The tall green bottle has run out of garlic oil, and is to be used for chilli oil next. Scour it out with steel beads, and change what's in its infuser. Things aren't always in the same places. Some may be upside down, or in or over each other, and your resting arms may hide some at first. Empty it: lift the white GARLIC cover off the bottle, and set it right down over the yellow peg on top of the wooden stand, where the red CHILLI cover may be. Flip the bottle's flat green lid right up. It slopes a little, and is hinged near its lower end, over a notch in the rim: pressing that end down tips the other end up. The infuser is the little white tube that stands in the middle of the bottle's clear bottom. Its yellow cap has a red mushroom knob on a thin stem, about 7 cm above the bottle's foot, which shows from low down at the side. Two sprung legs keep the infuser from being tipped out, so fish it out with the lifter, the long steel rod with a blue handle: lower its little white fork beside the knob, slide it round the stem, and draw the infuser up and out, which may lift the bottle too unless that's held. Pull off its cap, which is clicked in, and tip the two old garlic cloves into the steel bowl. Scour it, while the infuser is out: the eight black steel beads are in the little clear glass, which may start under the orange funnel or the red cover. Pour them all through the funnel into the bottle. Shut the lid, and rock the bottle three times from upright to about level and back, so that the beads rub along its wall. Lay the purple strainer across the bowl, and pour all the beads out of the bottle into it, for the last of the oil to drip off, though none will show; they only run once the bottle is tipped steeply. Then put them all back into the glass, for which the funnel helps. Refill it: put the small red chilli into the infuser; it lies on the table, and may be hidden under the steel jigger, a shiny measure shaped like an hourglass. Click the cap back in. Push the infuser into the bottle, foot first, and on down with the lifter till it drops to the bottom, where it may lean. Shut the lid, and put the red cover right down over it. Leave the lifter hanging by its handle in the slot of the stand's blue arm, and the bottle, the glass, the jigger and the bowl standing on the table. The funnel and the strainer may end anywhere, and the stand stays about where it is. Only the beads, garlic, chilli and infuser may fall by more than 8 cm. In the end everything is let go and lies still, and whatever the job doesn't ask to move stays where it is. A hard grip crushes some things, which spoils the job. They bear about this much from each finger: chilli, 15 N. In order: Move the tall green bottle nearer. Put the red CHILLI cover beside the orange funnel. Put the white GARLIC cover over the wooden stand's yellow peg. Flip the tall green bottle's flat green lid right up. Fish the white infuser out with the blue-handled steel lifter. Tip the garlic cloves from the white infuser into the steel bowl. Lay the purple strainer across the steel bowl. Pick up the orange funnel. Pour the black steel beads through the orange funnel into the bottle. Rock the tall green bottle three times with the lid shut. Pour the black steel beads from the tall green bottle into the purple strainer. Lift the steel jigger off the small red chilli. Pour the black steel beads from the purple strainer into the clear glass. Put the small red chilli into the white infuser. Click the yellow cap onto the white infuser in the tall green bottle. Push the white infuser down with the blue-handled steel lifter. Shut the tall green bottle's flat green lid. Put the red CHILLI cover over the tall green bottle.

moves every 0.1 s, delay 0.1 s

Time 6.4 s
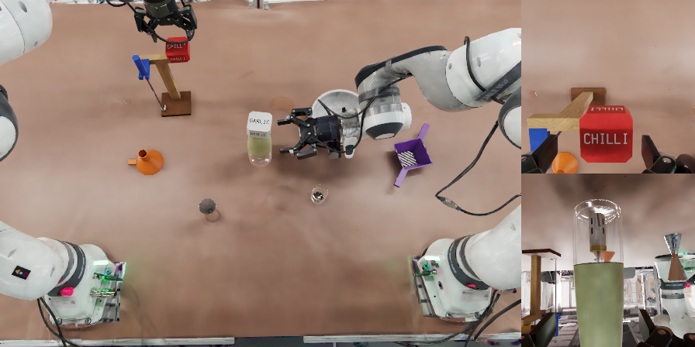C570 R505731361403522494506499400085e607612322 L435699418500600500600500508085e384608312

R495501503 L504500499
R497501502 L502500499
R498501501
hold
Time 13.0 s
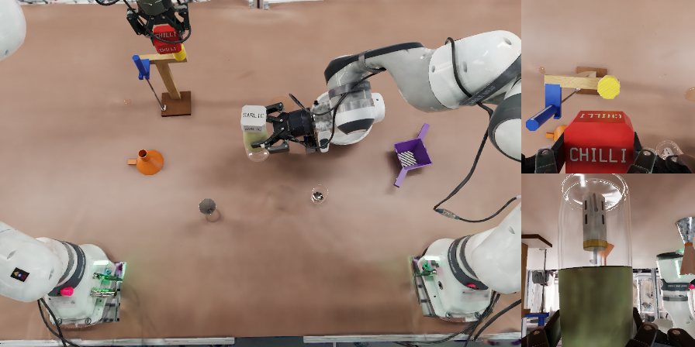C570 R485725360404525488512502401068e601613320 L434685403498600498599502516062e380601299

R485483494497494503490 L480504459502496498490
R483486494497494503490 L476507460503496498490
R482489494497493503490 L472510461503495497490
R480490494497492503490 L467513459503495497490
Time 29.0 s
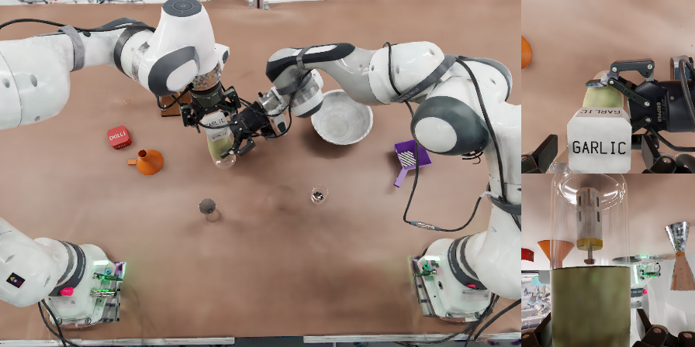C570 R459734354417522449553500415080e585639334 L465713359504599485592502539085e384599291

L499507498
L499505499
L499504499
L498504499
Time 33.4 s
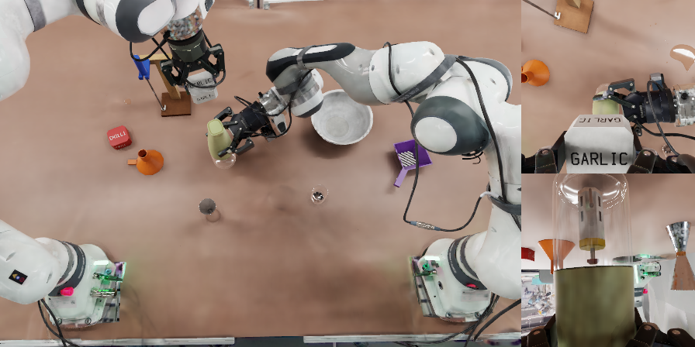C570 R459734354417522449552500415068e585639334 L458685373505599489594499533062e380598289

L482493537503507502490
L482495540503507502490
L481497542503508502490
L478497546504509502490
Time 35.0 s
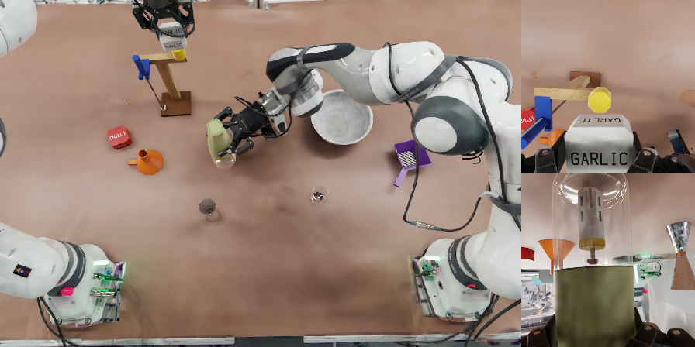C570 R459734354417522449552500415068e585639334 L438689412501600496599499513062e383606309

L495514514504505501490
L495512512504504501490
L494509511504504502490
L493508510504504502490
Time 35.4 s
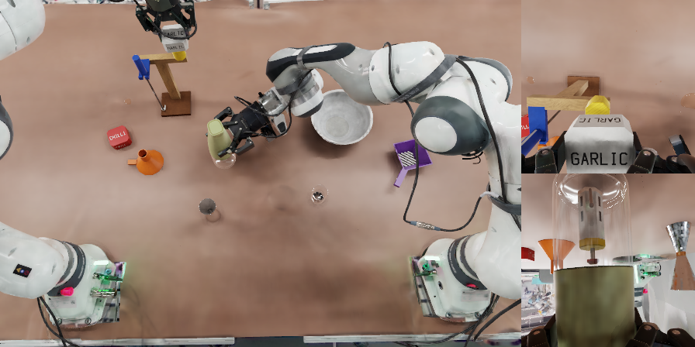C570 R459734354417522449552500415068e585639334 L438693414501600496599499512062e383607311

L493508509504504502490
L493509509504504501490
L492509509504504501490
L492507507504504501490
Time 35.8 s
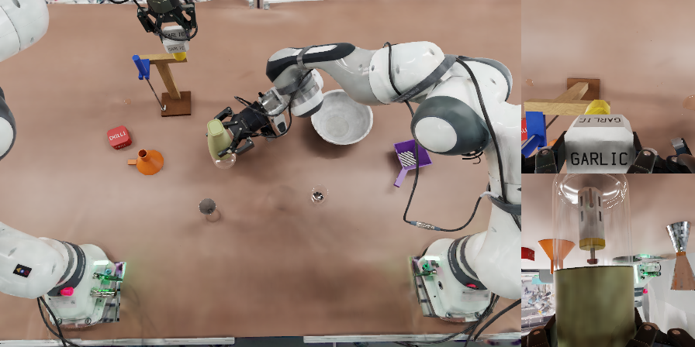C570 R459734354417522449552500415068e585639334 L438695415501600496599499511062e384608312

L492504506504503501490
L493502505504503501490
L493501504504503501490
L493501504504503502490
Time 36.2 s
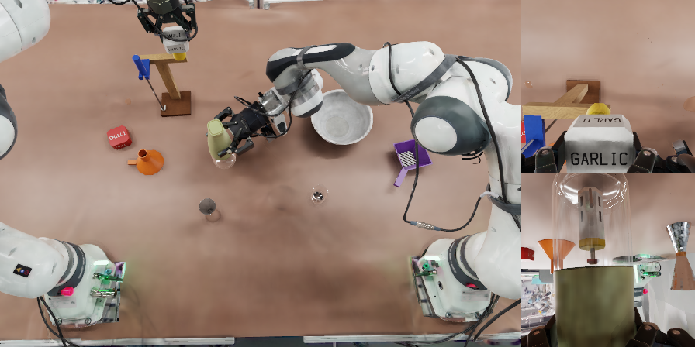C570 R458734354417522449552500415068e585639334 L437696416501600497599499511062e384608313

L494501502503503502490
L495499500
L498498498
L499497497
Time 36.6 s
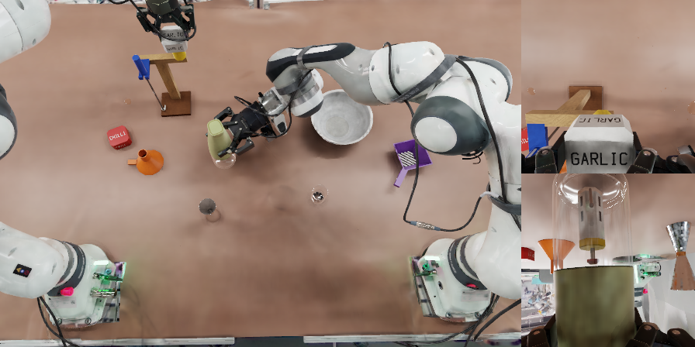C570 R458734354417522449552500415068e585639334 L436697417500600499600500508062e384608312

L499497497
L500498498
hold
hold
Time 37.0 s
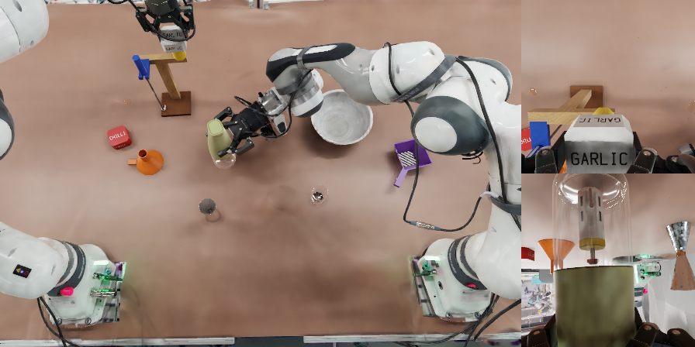C570 R458734354417522449552500415068e585639334 L436696416499600500600501508062e384607311

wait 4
L500507503499500499490
L500513506497500499490
L500520506
L502524506
L504524505
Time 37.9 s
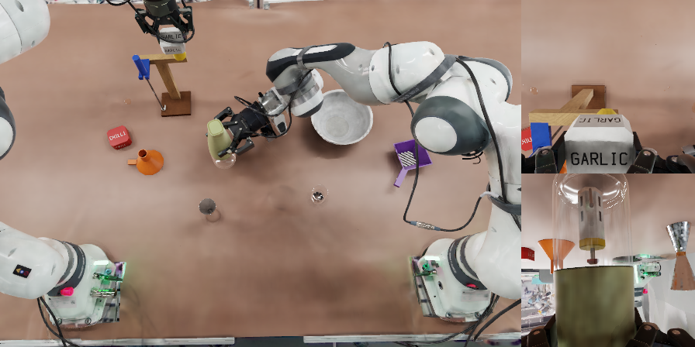C570 R458734354417522449552500415068e585639334 L435699417499600499600502508062e384608312

L504518504
L504514503
L503511503
L503511502
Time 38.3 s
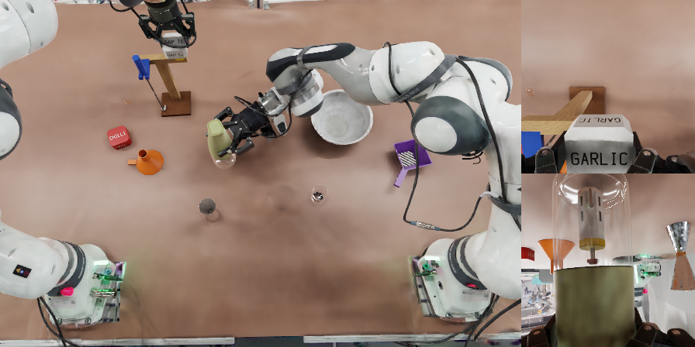C570 R458734354417522449552500415068e585639334 L435704417499600498600502508062e384609314

L503512502
L503510502
L503510503
L503510503
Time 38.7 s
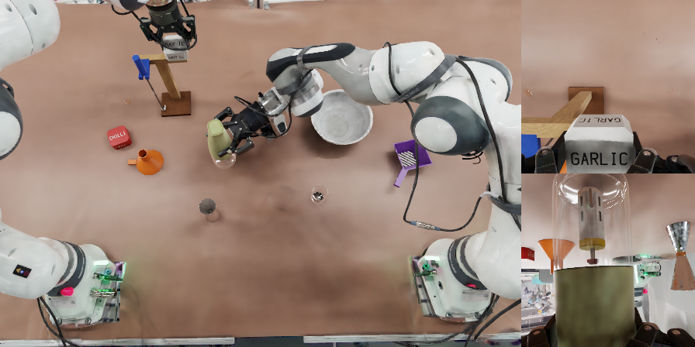C570 R458734354417522449552500415068e585639334 L435706417499600498600502508062e385609314

L503509503
L502507503
L502505503
L502504503
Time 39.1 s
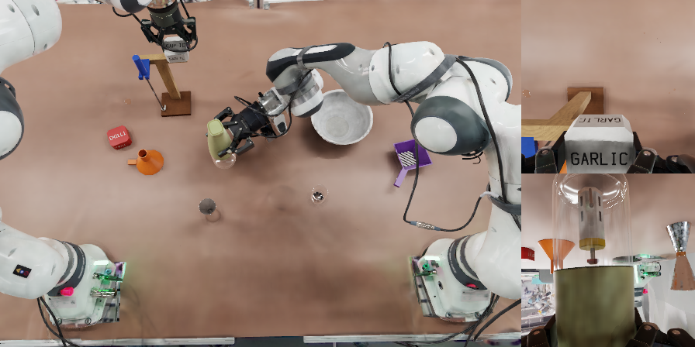C570 R458734354417522449552500415068e585639334 L435707417499600498600502508062e385609315

L503503503
L503503503
L503503502
L503502502
L503501502
L504500501
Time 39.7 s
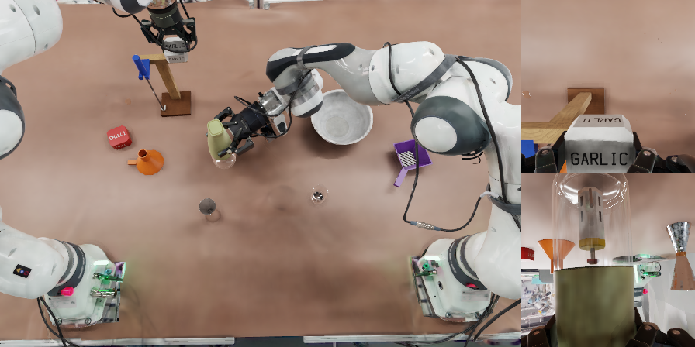C570 R458734354417522449552500415068e585639334 L435708417499600498600501507062e385610315

L504500501
L504500501
L504500501
L503500500
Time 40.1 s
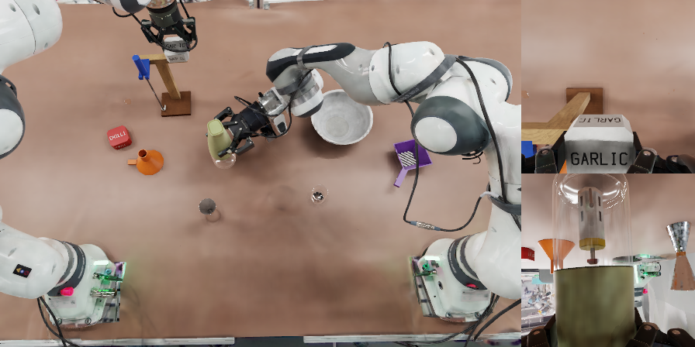C570 R458734354417522449552500415068e585639334 L435708418500600498600500508062e385610315

hold
hold
hold
hold
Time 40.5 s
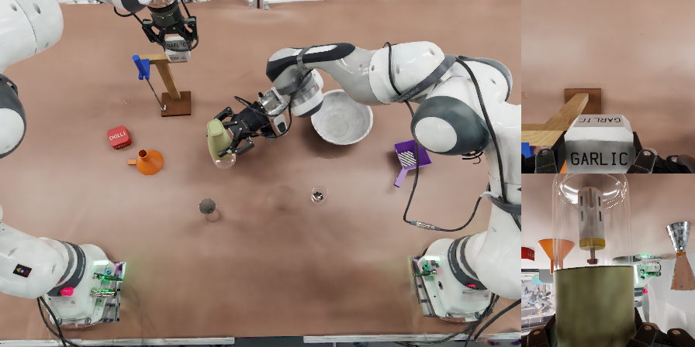C570 R458734354417522449552500415068e585639334 L436708418500600498600500508062e385610316

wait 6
L499500498500500501523
L499500499500500501523
L499500499500500501523
L499500499500500500519
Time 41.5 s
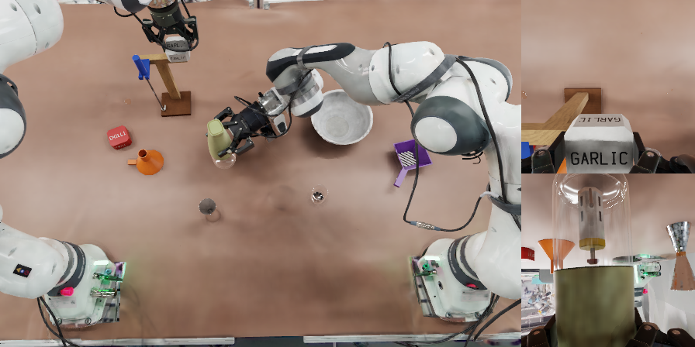C570 R458734354417522449552500415068e585639334 L436708418500600497600500507079e385610316

L499499501501499500506
L499498501
L499498501
L499498501
L499498501
L499498501
L499498501
L499498501
L498476501
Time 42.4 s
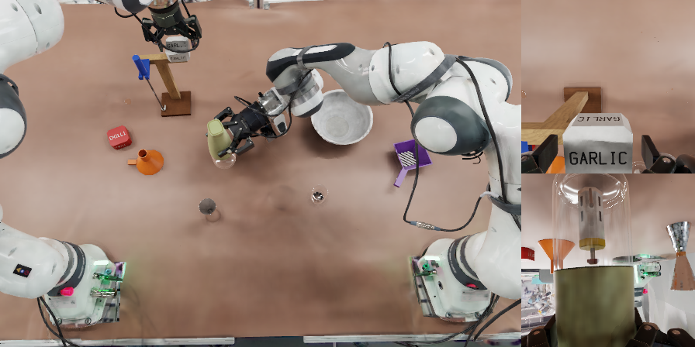C570 R458734354417522449552500415068e585639334 L436708418500600497600500508085e385610315

L498454501
L499435498500502501500
L501426493499504501500
L507447479499512501500
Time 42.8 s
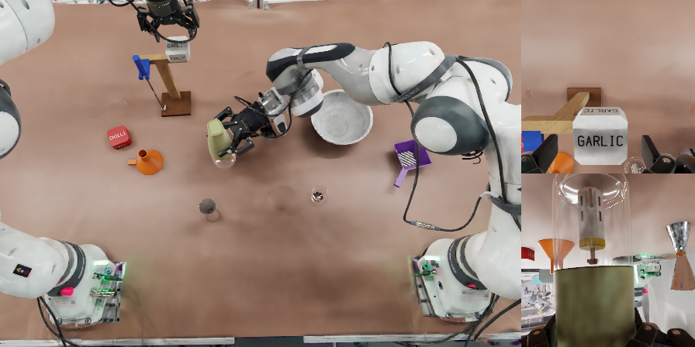C570 R458734354417522449552500415068e585639334 L436694418501600499600500508085e384608313

L514472466499520501500
L519496456498525501495
L519509449498527501495
L510511460498521501495
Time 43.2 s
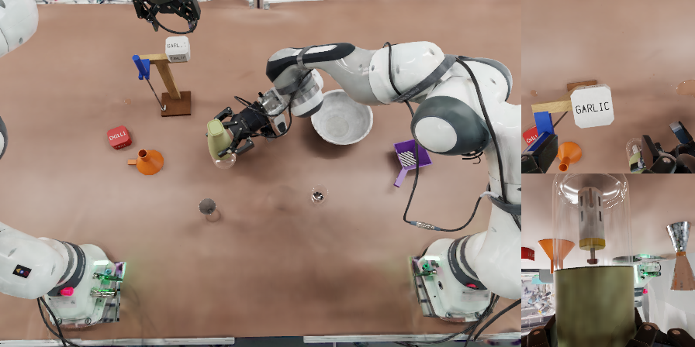C570 R458734354417522449552500415068e585639334 L442686410501600498599499489081e383605307

L508509461500521501500
L508507460501523500500
L506505468501519500500
L509506462501520500500
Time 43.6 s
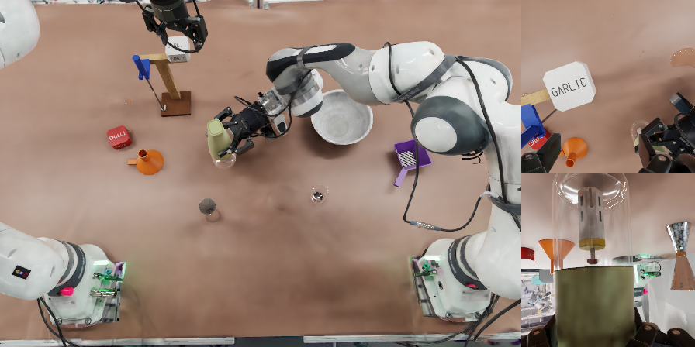C570 R458734354417522449552500415068e585639334 L446688400500600498596499471080e383602302

L511506459501523500500
L508506467501518500500
L510506463501520500493
L511506460501522500493
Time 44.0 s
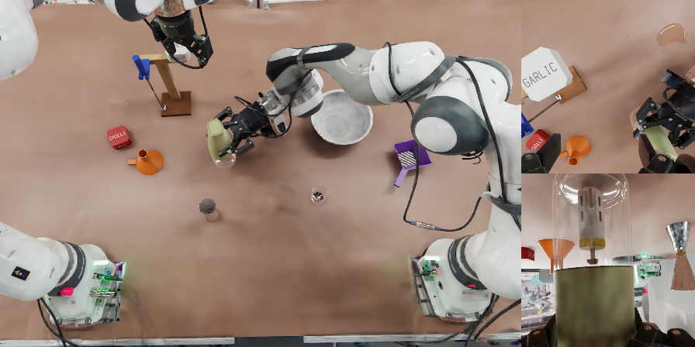C570 R458734354417522449552500415068e585639334 L450689391499600498589500455080e382600296

L508505468500519500493
L510506463500520499500
L511506460500523499500
L509505468500518499500
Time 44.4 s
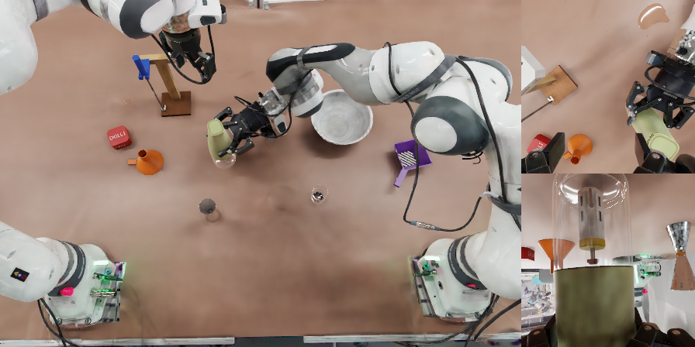C570 R458734354417522449552500415068e585639334 L454690382499600498579500439073e381598292

L510505463501520499500
L512505460501522499500
L509505467501519499500
L510505463500520499500
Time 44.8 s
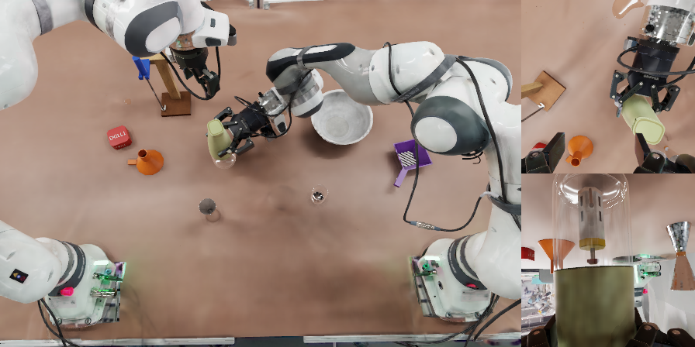C570 R458734354417522449552500415068e585639334 L458691372499600499567500426073e380597287

L512505460500523499500
L509504468500518499500
L510506466500519499500
L509508466500519499500
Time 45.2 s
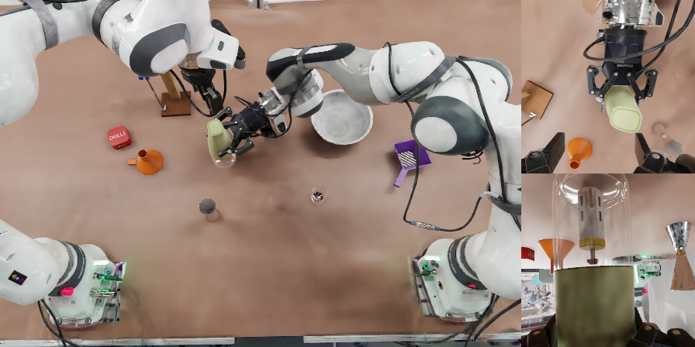C570 R458734354417522449552500415068e585639334 L462692363498600499553500415073e380596283

L508508468500519498500
L505514476500514499500
L502517484501509499500
L499518490500506499500
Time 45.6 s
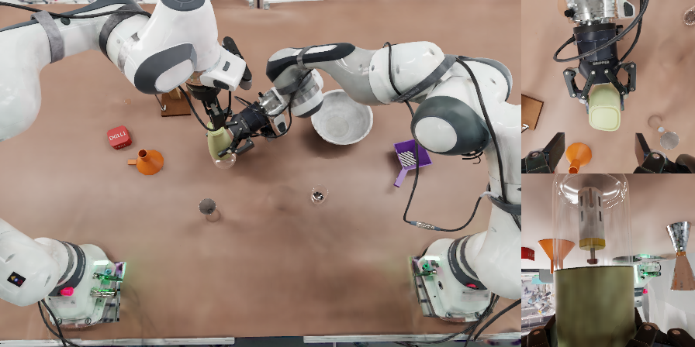C570 R458734354417522449552500415068e585639334 L465695357499600499542500409073e379596281

L498517493500505499500
L499515494500505499500
L500512494500504499500
L501511495500504499500
